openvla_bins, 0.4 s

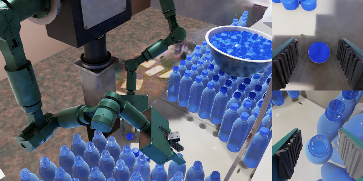R 137 203 813, 67 60 43, -5 62 -78, 43. L -28 184 1124, -3 100 -2, -100 -3 4, 47. Base. Camera 873, 0 -78 -62

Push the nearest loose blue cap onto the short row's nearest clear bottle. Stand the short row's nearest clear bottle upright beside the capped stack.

127 132 132 127 128 128 105 128 131 131 128 128 128 117 128 128 128
